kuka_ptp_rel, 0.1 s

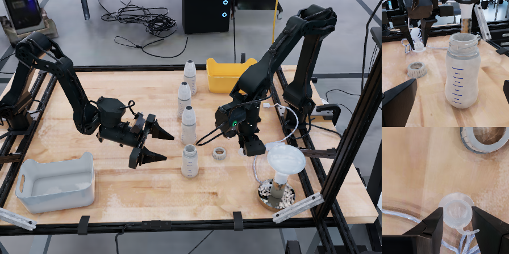R joints 36 89 46 -47 -1 24, -134 -268 38, 0 -2 -100, 98 22 0, 23. L joints -20 125 47 66 -7 1, -167 -31 83, -23 -95 -20, -97 24 -2, 74. Camera -873 -73 813, 74 -3 -68, -3 -100 1

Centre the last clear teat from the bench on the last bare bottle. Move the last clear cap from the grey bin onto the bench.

R: GRIP(14.9)
L: PTP_REL {A1 -0.59, A2 0.65, A3 0.58, A4 0.84, A5 -0.88, A6 0.05}
L: GRIP(75.4)
